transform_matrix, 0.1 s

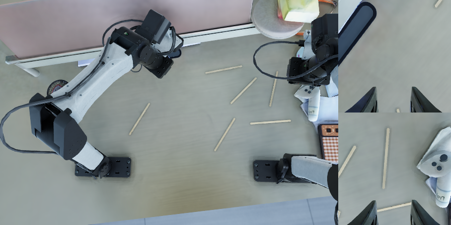R 272 -315 158, 17 -3 -98, -14 -99 0, 34. L 325 90 145, 22 -19 -96, -66 -75 0, 34. Camera -7 -7 860, 24 10 -97, 3 -100 -10
right matrix: 0.975 -0.140 0.174 0.272 -0.138 -0.990 -0.027 -0.315 0.176 0.002 -0.984 0.158; gripper: 0.034
left matrix: 0.715 -0.665 0.216 0.325 -0.636 -0.747 -0.192 0.090 0.289 0.000 -0.957 0.145; gripper: 0.034

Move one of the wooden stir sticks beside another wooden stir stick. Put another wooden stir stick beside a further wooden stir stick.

right matrix: 0.975 -0.178 0.131 0.272 -0.175 -0.984 -0.029 -0.312 0.135 0.005 -0.991 0.135; gripper: 0.033
left matrix: 0.647 -0.734 0.209 0.335 -0.700 -0.679 -0.221 0.054 0.304 -0.003 -0.953 0.136; gripper: 0.033
